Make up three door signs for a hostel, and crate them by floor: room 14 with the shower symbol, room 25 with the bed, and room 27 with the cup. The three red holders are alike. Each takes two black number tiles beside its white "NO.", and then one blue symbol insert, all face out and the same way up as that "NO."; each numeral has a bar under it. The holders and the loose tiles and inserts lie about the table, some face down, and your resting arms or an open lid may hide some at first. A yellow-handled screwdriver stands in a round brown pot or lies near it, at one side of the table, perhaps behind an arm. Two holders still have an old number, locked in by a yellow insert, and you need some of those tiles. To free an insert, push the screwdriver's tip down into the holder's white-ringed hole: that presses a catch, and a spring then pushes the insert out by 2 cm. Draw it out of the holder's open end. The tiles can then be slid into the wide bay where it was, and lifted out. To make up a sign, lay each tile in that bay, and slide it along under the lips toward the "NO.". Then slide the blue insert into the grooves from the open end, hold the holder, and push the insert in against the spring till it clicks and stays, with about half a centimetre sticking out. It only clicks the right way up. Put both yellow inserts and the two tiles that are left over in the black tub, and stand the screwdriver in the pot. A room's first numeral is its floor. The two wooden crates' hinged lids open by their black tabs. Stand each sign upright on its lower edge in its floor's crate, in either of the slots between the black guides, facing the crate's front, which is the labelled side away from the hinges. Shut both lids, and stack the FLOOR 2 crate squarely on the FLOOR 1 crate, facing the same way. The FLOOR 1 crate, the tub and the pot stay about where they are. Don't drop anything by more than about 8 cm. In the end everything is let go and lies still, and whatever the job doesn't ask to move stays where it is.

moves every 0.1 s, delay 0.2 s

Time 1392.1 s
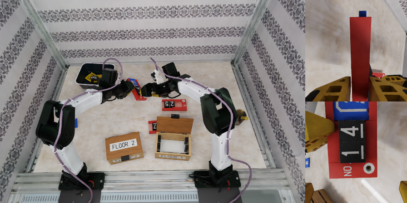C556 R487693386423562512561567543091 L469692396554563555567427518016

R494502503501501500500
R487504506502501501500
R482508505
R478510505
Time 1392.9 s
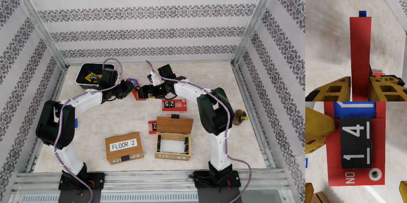C556 R483696385423563512561566544091 L469692396554563555567427518016

R488505508
R486506508501500502500
R486506508
R487503508
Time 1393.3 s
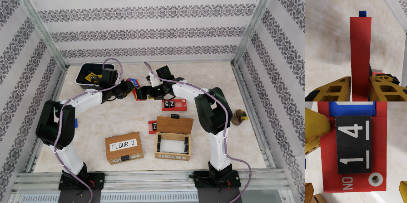C556 R481698385424564512562566544091 L469692396555563555567427518016

R489498510502501503500
R490494510503501503500
R490494511503501503500
R490494511503501503500
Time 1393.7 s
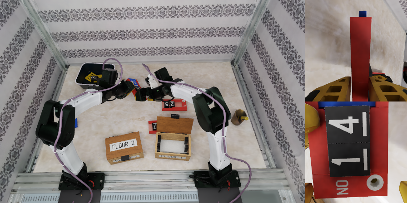C556 R480700385424564510562566543091 L469692396555563555567427518016

R490494510503501504500
R492495509503501503500
R495496506
R497497504
R499498502
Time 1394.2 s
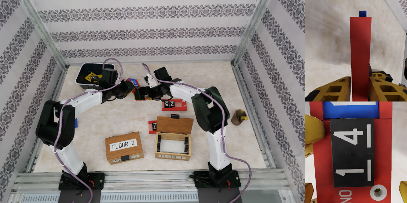C556 R478699387423562512561566544091 L469692396555563555567427518016

hold
hold
hold
R500501499500499500469
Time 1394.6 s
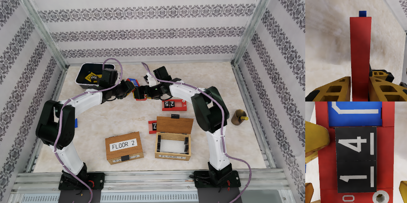C556 R478699387422562513560567544091 L469692396555563555567427518016

R500501499500499500469
R500501499500499500484
R500501499500499500490
R500501499500499500490
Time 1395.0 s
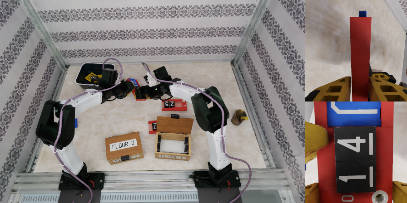C556 R478699388423562513561566544070 L469692396555563555566427518016

R500500499500499500490
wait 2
L500500500500500500522
L500500500500500500522
L500500500500500501515
R500495499
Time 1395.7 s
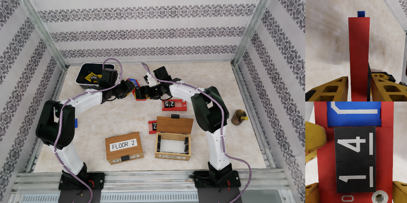C556 R478700387423562513561566544070 L469692396555563555566427518029

R499492500
R499492500
R499492500 L493499493498500501500
R500492501 L487496487497500502500
R508487500 L480486479497500502500
R514483500501501501490 L476478474
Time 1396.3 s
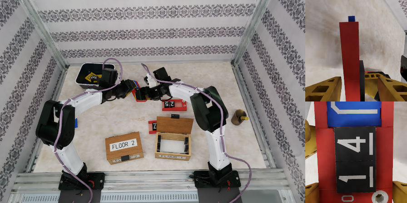C556 R478701387423563512561566543070 L469692396555563555566427518036

R519480500 L478473473
R510483501 L484477479502502501508
R501487501502501502490 L489486482502502501508
R493493500502500503490 L491494485
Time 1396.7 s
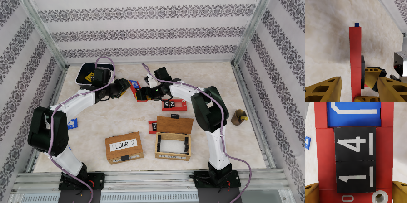C556 R480700387424564512562566543070 L462683392554562557565427519040

R491495501503500502490 L493495488501502502500
R492495501503500502490 L497497492
R494495503502501502490 L501500493
R496495505502502502490 L503503495
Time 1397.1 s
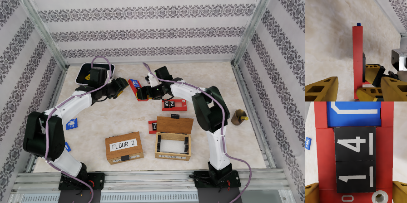C556 R479700387424564512561566544070 L460682391553562558565427518044

R498495506502502502490 L505504496
R498495506502502502490 L505505498
R498495506502502502490 L505506499
R498496505502502502490 L505506498
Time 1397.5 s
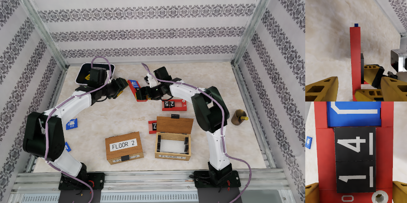C556 R479700387424563512561566544070 L460682391553562558565427518044

R499497504 L505506498
R500499502 L504507498
L503507498
R501501500 L503507498
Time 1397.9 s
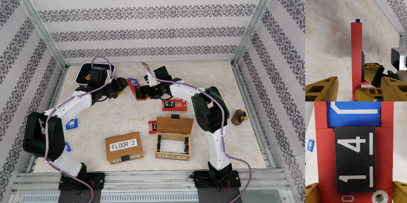C556 R478699388422562514560566544070 L461682391554561558565426517044

R502502499 L502507498
R502502499 L500506499
R502502499 L499503500
R502502498
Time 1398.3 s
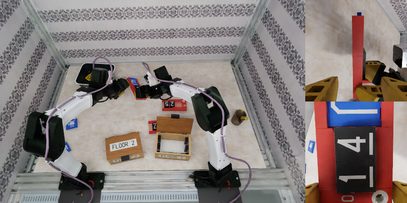C556 R478698388422561515560566544070 L462683390554562557566427517044

R501502498
R501502498
R501501498
hold
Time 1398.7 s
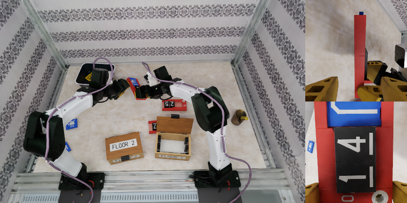C556 R478699388423561515561566544070 L462683390554562557566427517044

hold
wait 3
L505503505500501499500
L510507510
L513511513499501498500
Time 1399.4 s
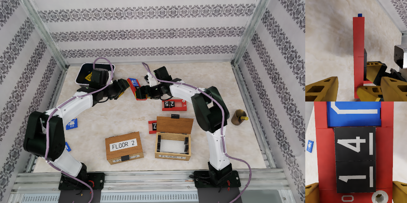C556 R478699388423562514561566544070 L462684390554562557567427517044

L513508513
L512500514
L511493515503500497500
L509489514503499497500
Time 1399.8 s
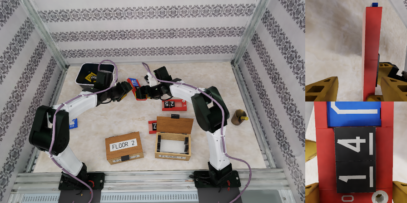C556 R478699388423562514561566544070 L465692391554565553568429518044

L507489514502499497500
L507490513502498497500
L507492512502498497500
L508494512501499498500
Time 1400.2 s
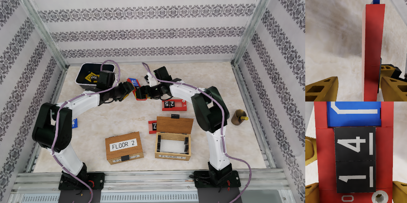C556 R478699388423562514561566544070 L467693393555565553568429517044

L507493511501499498500
L505490511501498497500
L503488509502498497500
L503487509502498497500
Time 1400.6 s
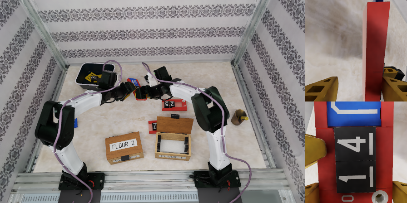C556 R478699388423562514561566544070 L468695394555565552568429517044

L503488509502498497500
L503488508501498497500
L502490507501498498500
L501493504
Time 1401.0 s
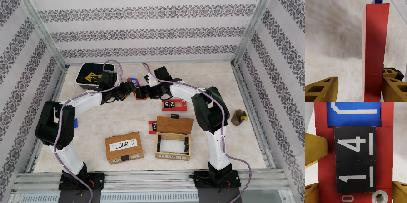C556 R478699388423562515561566544070 L469693395555564553568428517044

hold
hold
hold
L500501499500500500464
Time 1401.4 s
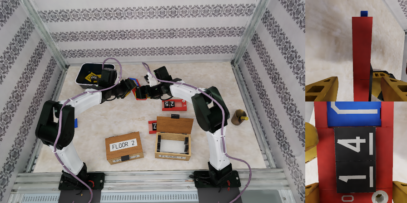C556 R478699388423562515561566544070 L469691396555563555566427517044

L500501499500500500464
L500501499500500500481
L499502499500500501493
L499502499500500501493
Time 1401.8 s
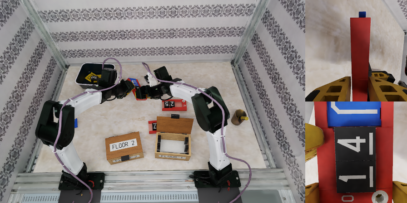C556 R478699388423562515561566544070 L469691396555563555566427517016

L499502499500500500493
L499502499
L499502499
R500501500500500500522 L499502499
R500501500500500500522 L499502499
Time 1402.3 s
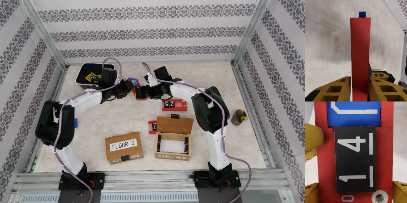C556 R478699388423562515561566544070 L469691396555563555566427517016

R500501501500500500515
R500503500
R500504500
R500504500 L501498500
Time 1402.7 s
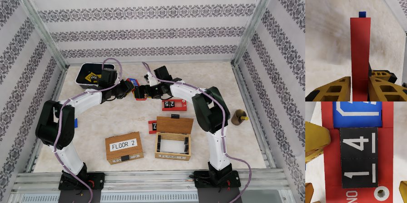C556 R478698388422561515561566545091 L468692396554564555567428518016

R508501497498499499500 L501497500
R517498494497498498500 L502497501
R526491492496499498500 L502497501
R531486490495499499500 L501497501
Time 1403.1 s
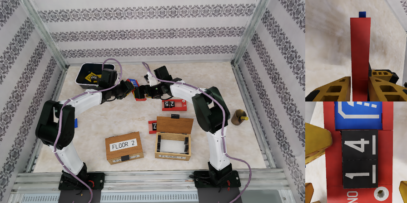C556 R478698388423561515561565545091 L468692396554564555567428518016

R532485490495500499500 L501497501
R526490490495500499500 L502497500
R521497490494501499500 L501497501
R518502492493502499500 L501498501
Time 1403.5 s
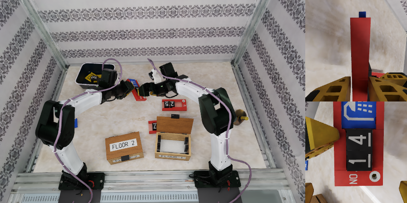C556 R485691388422561516560565546091 L468692396554564555567428518016

R516504494493502499500 L501498500
R510505495494501499500 L501498501
R504507494494501499500 L501498501
R499508493495500499500
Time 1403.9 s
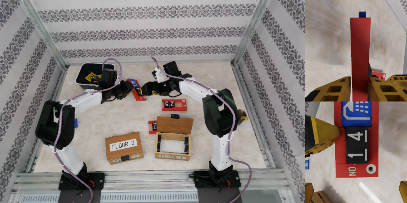C556 R489690387423562516561565545091 L469692396555563555567427518016

R498510494495500499500
R496511495495500499500
R496512495495500499500
R497511496495500499500
R499511498495501499500
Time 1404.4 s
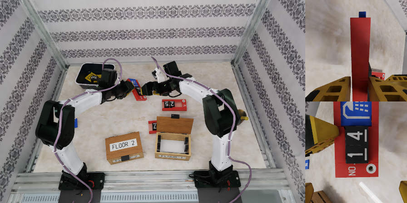C556 R488690387423562515561565545091 L469692396555563555566427517016

R500511499495501499500
R501511499495501499500
R501511499495501499500
R500511499495501499500
R500511499495501499500
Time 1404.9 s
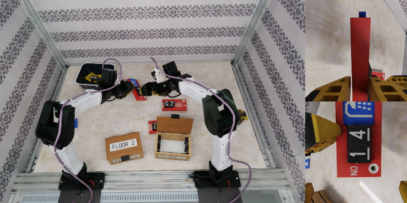C556 R488690386423562515561565545091 L469692396555563555566427517016

R501511499496501499500
R500509498496500499500
R501506498
R501503499
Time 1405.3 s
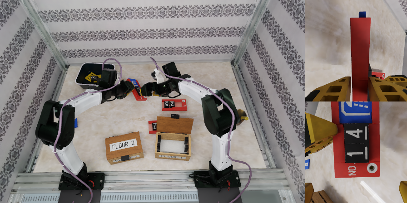C556 R488691386423562515561566543091 L469692396555563555566427517016

R500501499
hold
R500498500
R500498501
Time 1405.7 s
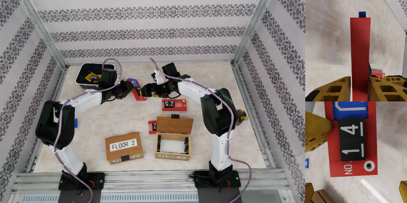C556 R488693386424563513562566542091 L469692396555563555566427517016

R500498501
R500498501
R500498502
R500498502
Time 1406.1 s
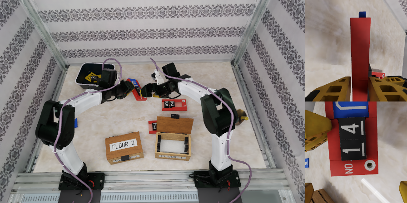C556 R488693385423563512562567541091 L469692396555563555566427517016

R500498502
R500498501
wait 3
R493502504502500501500
R486505507504500502500
R482509507504500502500
R479510506504499502500
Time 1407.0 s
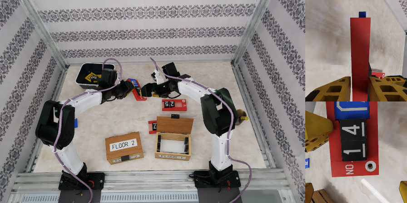C556 R487693386423563513562567542091 L469692396555563555566427517016

R480507506504500502500
R483504507504501502500
R488500508504501502500
R489499508504501501500
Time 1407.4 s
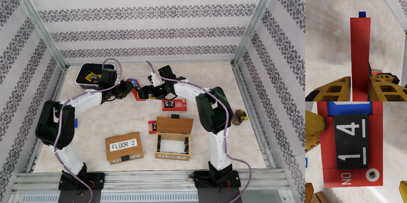C556 R483698386423563510560568542091 L469692396555563555566427517016

R489499508504501501500
R488502506504501501500
R488504505503501500500
R490504504503501500500
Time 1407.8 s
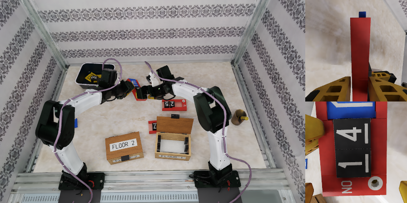C556 R481699386422562510560568543091 L469692396555563555566427517016

R492502505503502500500
R494499506504502500500
R495498507504502500500
R496498506504502500500
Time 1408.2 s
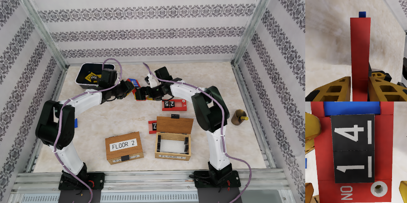C556 R479700386422562509559568543091 L469692396555563555566427517016

R496499506504502500500
R496499505503502500500
R498500504
R499501503
